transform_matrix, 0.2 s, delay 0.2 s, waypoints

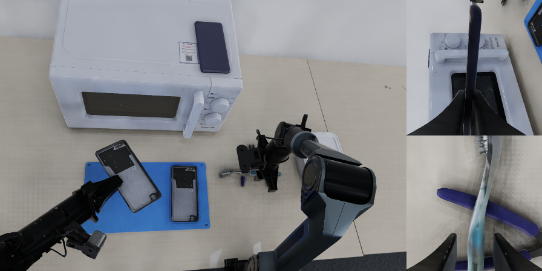R 274 -373 25, -6 0 -100, 100 2 -6, 32. L 198 18 197, 62 -76 -18, -9 16 -98, 6. Camera -5 -10 867, 41 -22 -88, -8 -98 21
right matrix: -0.018 0.998 -0.062 0.274 1.000 0.018 0.005 -0.373 0.006 -0.062 -0.998 0.025; gripper: 0.032
left matrix: -0.779 -0.090 0.621 0.198 -0.627 0.157 -0.763 0.018 -0.029 -0.983 -0.179 0.197; gripper: 0.006

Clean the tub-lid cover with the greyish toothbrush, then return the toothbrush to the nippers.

right matrix: -0.028 0.998 -0.064 0.275 1.000 0.029 0.002 -0.371 0.004 -0.064 -0.998 0.019; gripper: 0.031
left matrix: -0.777 -0.089 0.623 0.197 -0.628 0.162 -0.761 0.018 -0.033 -0.983 -0.182 0.197; gripper: 0.000
